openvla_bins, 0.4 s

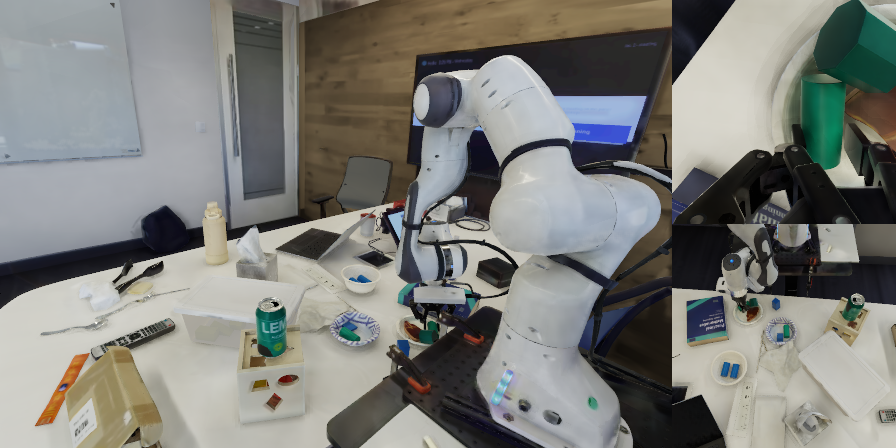R 297 320 1016, 7 95 32, -98 1 19, 35. Camera 650, 4 -94 -34

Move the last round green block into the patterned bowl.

127 129 129 128 128 128 0
